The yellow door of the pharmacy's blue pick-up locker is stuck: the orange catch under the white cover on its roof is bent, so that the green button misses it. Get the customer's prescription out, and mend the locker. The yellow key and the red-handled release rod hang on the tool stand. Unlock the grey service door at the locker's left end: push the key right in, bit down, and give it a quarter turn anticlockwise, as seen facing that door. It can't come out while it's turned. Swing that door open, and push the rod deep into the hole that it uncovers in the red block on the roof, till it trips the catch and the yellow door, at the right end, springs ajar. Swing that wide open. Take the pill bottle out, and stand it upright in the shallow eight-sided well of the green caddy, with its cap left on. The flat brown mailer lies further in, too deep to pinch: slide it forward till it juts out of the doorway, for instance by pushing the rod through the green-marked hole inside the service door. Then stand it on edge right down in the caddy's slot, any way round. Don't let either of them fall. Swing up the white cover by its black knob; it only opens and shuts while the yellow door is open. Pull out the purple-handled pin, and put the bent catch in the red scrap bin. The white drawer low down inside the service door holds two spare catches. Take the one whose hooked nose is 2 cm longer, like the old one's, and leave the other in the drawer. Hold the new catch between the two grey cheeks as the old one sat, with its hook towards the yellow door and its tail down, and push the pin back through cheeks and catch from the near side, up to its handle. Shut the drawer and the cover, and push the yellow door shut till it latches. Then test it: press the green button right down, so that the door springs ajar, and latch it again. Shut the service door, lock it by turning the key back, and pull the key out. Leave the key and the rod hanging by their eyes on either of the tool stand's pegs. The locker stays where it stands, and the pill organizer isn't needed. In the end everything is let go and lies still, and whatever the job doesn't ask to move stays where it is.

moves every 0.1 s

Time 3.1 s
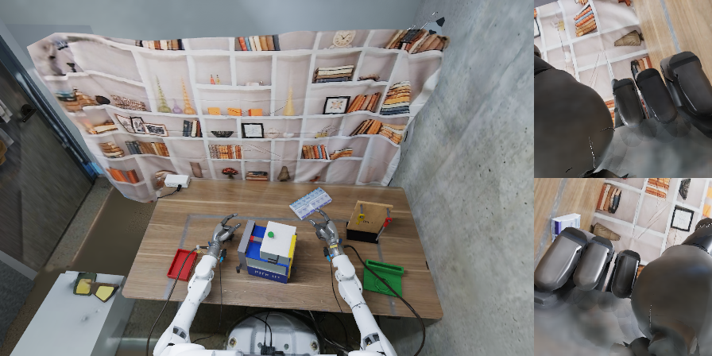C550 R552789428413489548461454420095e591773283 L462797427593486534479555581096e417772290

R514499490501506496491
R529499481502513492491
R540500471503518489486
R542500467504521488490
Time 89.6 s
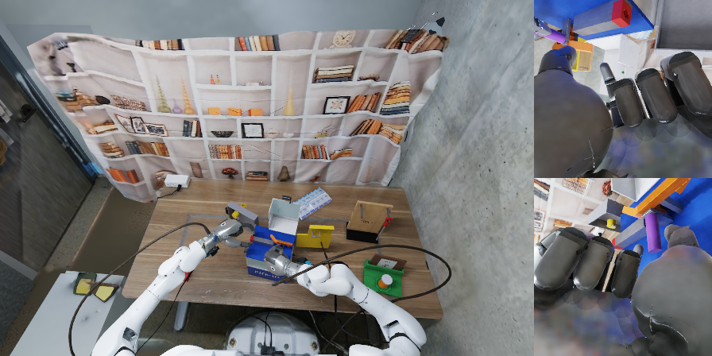C550 R508774378508548587599508487036e608754297 L481764389569572498515488598034e384741283

R501508509499501500463
R500504503499501500463
R499501500500500500489
R500501500500500500489
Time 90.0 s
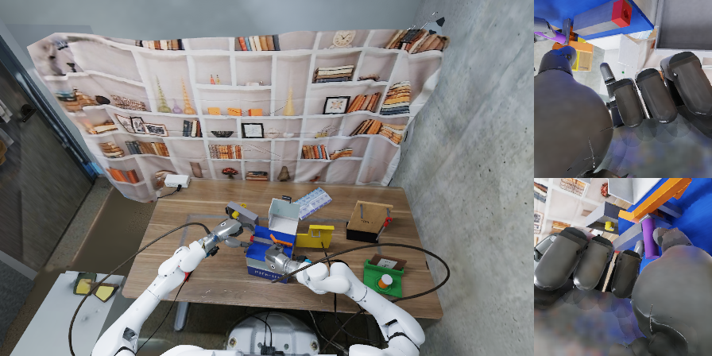C550 R508775380508549587599508486013e608754297 L481764389569572498515488598034e384741283

R500501499499500500489
hold
hold
hold
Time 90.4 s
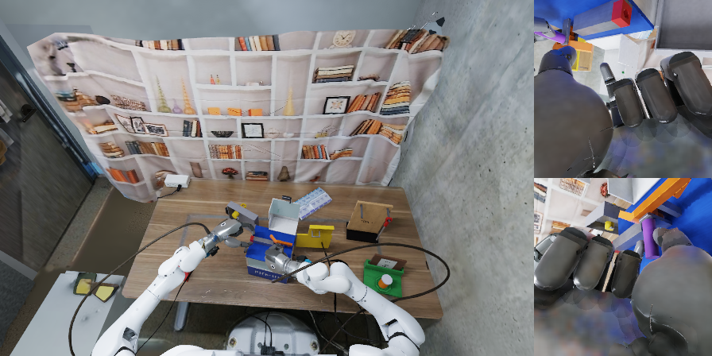C550 R508775379508549587599508486013e608754297 L481764389569572498515488598034e384741283

hold
R499501496
R498501491
R497501488
R497500487
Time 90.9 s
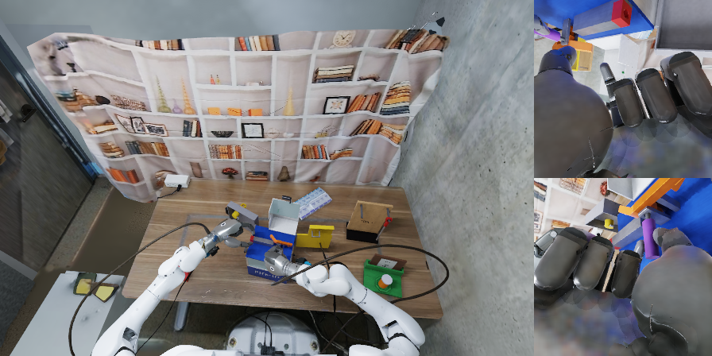C550 R507775377509549587599508486013e608755296 L481764389569572498515488598034e384741283

R497500487
R497500487
R497500486
R496500484
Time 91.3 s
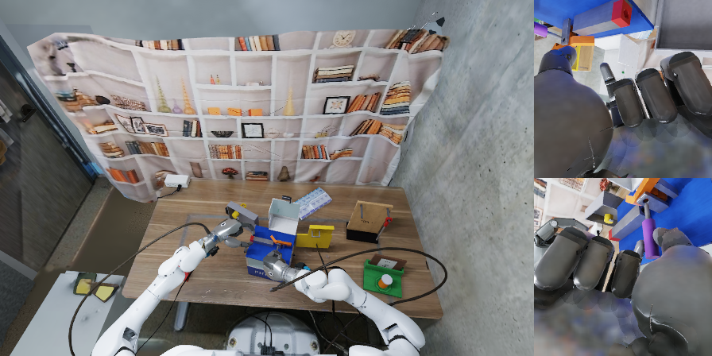C550 R506775373508549587599508486013e608756295 L481764389569572498515488598034e384741283

R497501489
R498500495
hold
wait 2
R514499489 L515500500501501500500
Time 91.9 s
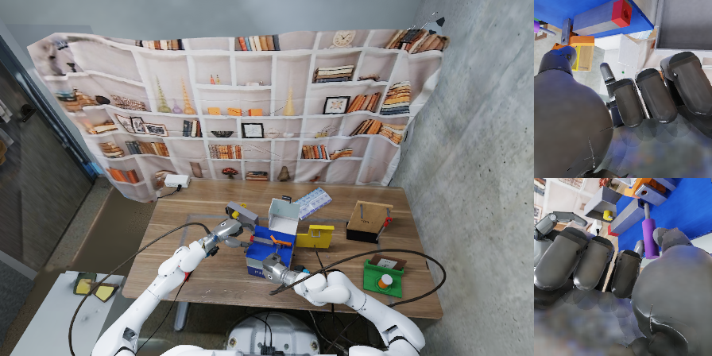C550 R506775369508550586599508486013e610755292 L481764389569573498515488598034e384742284

R527498480 L531501499501503500500
R541499480 L546499496502504499500
R547497485 L552498497503503499500
R551497489501501499490 L552498496502503498500
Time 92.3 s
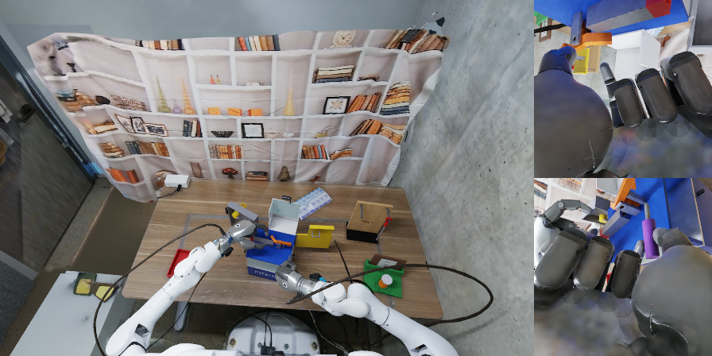C550 R520774361507550586599509487013e623742276 L497766388569573498518486597034e390749289

R551497489 L550499496502503497500
R533500493e506493457 L542500497502502499500
R518501497e498510477 L537500497
R507499501 L522498498
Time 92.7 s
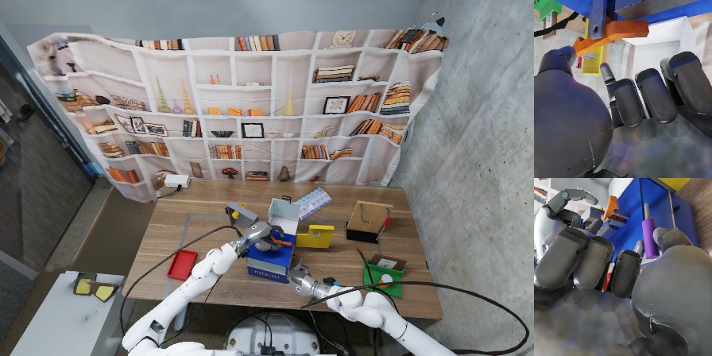C550 R530774358508549587599508487013e627736262 L512767386570572497520484597034e397756293

R502499502 L509498498
hold
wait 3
L507505500
L513512500
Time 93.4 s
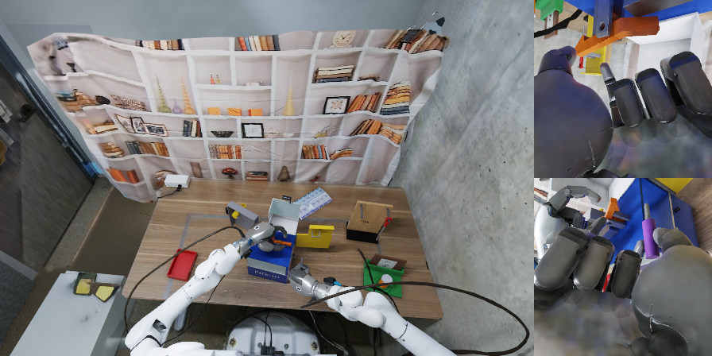C550 R531774359508549587599508486013e627736262 L515768386569572498520483597034e398757294

L516514499500499500500
L513514500
L508508500499500500465
L503503500499500500465
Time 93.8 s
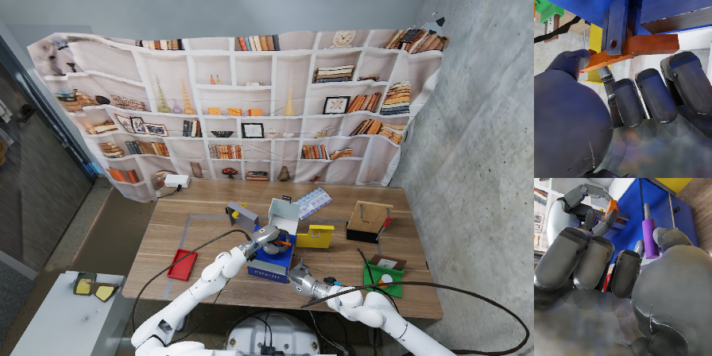C550 R531774359508549587599508486013e627736262 L520772385569572498520484597008e401760295

L500500501500500500494
L499500501500500499494
L500500501500500499494
hold
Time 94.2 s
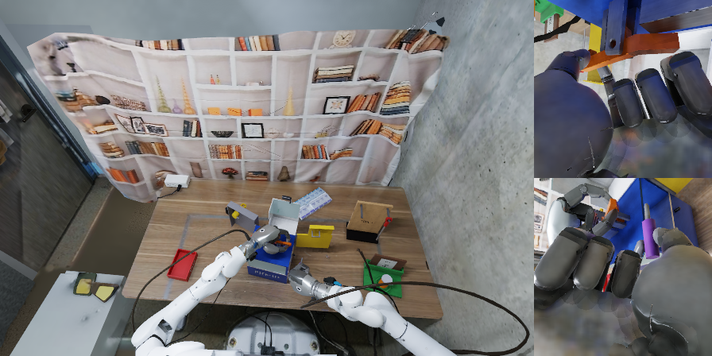C550 R531774359508549587599508486013e627736262 L520772386570572498520484597008e401760295

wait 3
L499491500
L499482500
L499474500
L499472500
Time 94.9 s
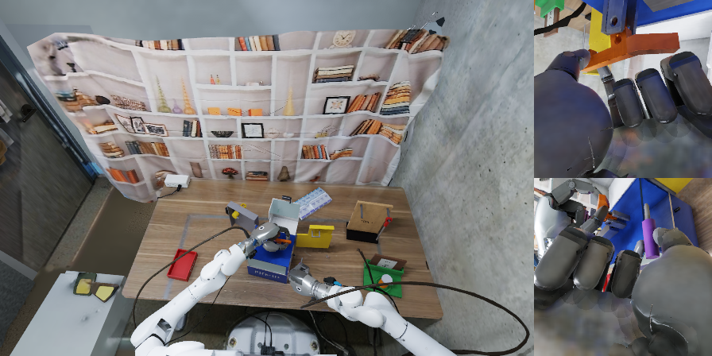C550 R531774359508549587599508486013e627736262 L519766386570571498519485597008e400759295

L484475501499496500494
L469478502496492500494
L452493501493486501494
L443504500491482501494
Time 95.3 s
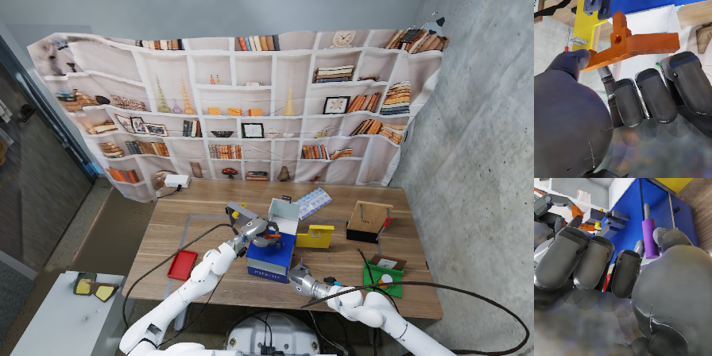C550 R531774359508549587599508486013e627736262 L505759388570571503504492600008e395755290

L439516499489481502494
L439520498489481502494
L439524498490481502494
L440526498491482502494
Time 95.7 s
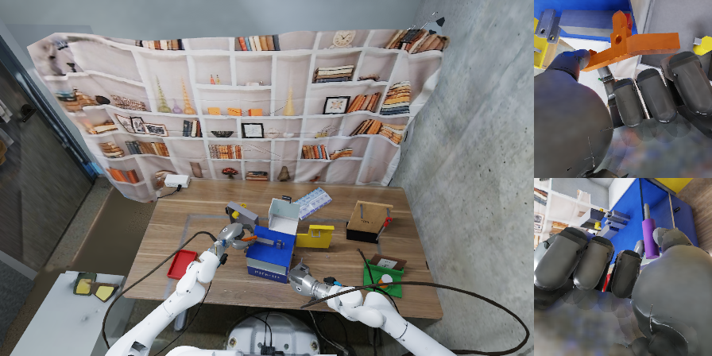C550 R531774359508549587599508486013e627736262 L480767390566574511477506597008e388751277

L442530498491482501494
L442531499491482501494
L444533498491483500494
L444533499492483499494
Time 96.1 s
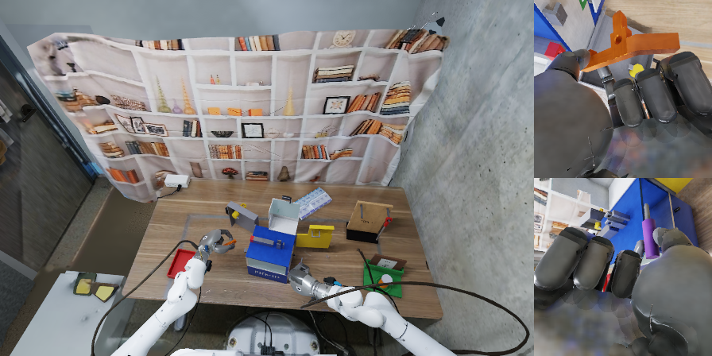C550 R531774359508549587599508486013e627736262 L457779391562576519453516587008e387751267

L443535500492482499494
L443536500492482499494
L444535499492483498494
L444535499492483497494
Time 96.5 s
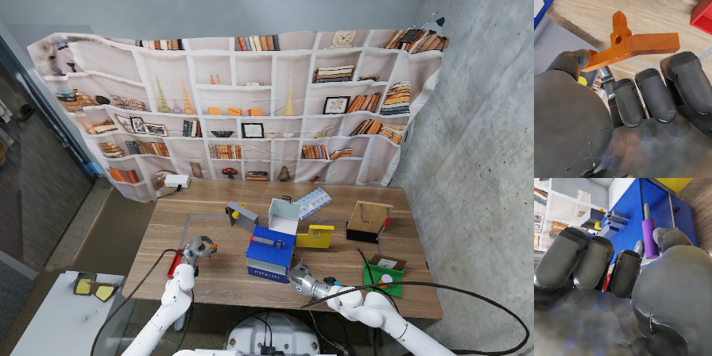C550 R531774359508549587599508486013e627736262 L435793393558578525434526571008e389754262

L443535500492482498494
L444535500491483499494
L446533501491484499494
L446531503491484500494
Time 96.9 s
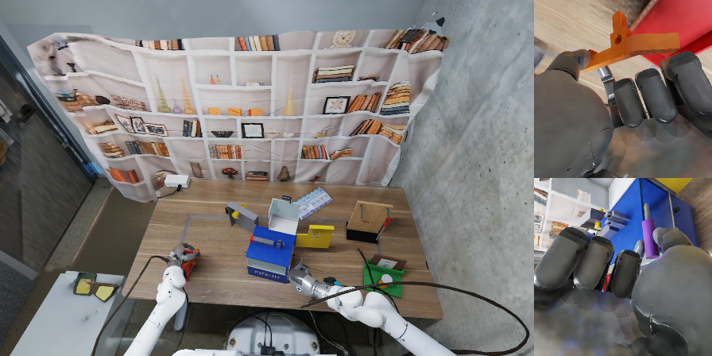C550 R531774359508549587599508486013e627736262 L412807393552581528420534549008e392757263

L453527503492485501494
L461522503492488501494
L480511503496494500494
L494502503
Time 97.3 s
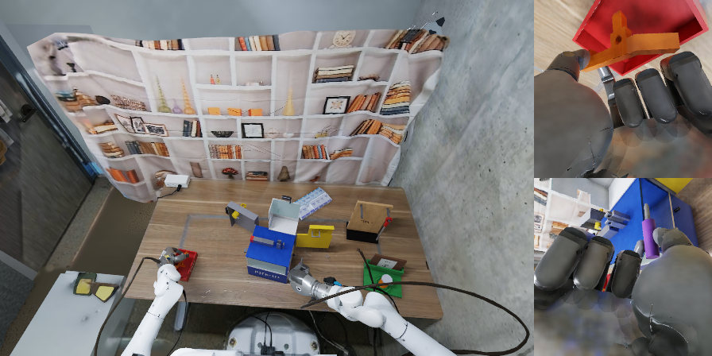C550 R531774359508549587599508486013e627736262 L398815394546584528413537534008e393758268

L501498502
L502499501
L502499501
L502499501
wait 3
L501510501497499500494
L502520501494499500494
L500524500495499500494
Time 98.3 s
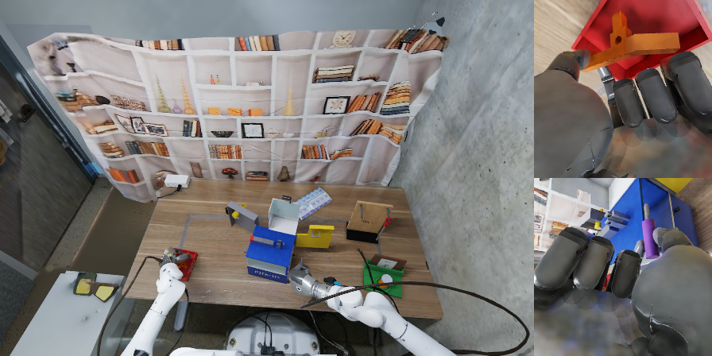C550 R531774359508549587599508486013e627736262 L400820395547585525413538532008e393759271

L499521501
L498513500500499500534
L499506499500500500534
L498501500500500500523
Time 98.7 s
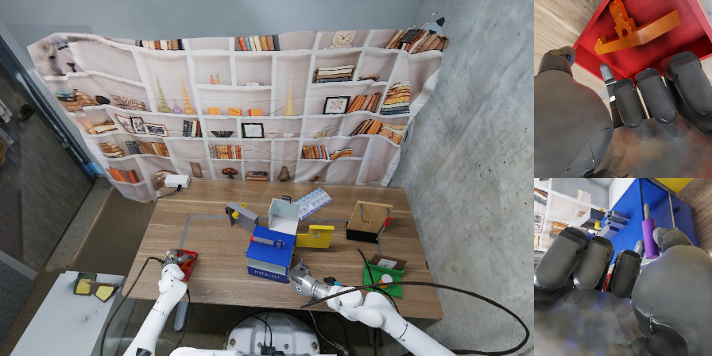C550 R531774359508549587599508486013e627736262 L400823395547585525413539532036e394760271

L497502498
L497502498
L497502498
L498502499
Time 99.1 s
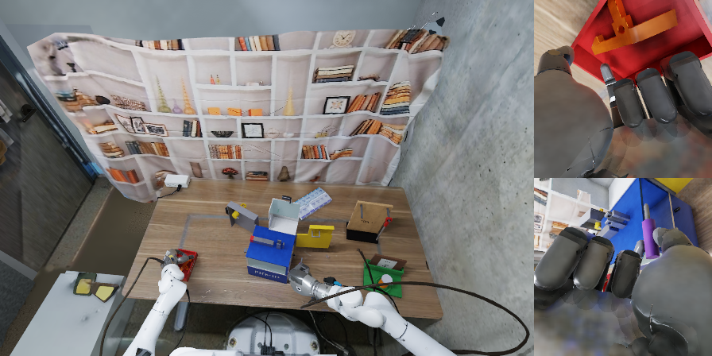C550 R531774359508549587599508486013e627736262 L400824395547585525413539531038e394760271

hold
hold
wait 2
L500480500
L500461500
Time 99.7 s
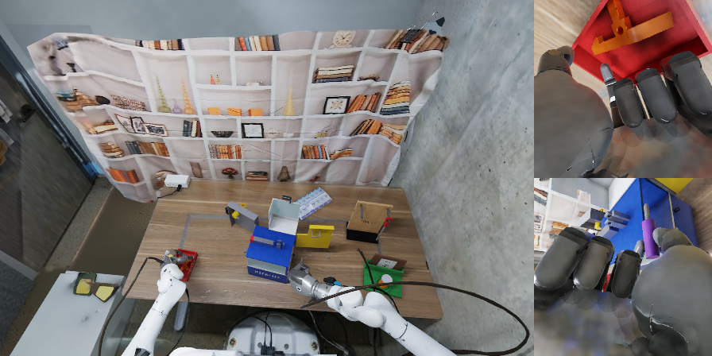C550 R531774359508549587599508486013e627736262 L400823394547585524413540531038e394759271

L510454504504507502500
L521461504506513503500
L541478502508523505500
L553489502510530507500
